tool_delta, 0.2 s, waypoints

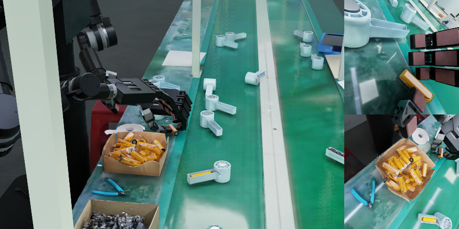R -153 748 1640, -13 34 93, 81 58 -10, 117, tips -38 84 167, 67 210 227, 65 238 202, 63 257 170. L 17 932 1892, 36 67 -65, -90 6 -43, 16, tips -18 -100 155, -32 -128 147, -41 -130 109, -40 -149 84. Camera 949, 0 42 91, 100 0 0

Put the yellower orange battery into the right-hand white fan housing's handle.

R500500500t501501500i501500500m501500500r500500500 L507499495500500500499t499500500i501499501m500500500
